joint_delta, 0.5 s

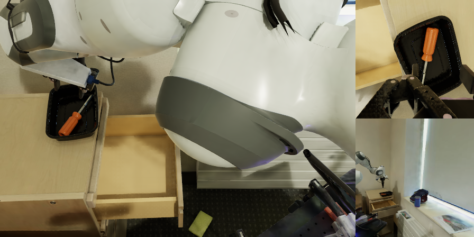R joints 55 49 -42 -89 50 135 35, 699 297 179, 20 17 -97, 65 71 26, 60. Camera 48 376 741, 56 -35 -75, -53 -85 0

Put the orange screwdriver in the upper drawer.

R446647502676491451567499
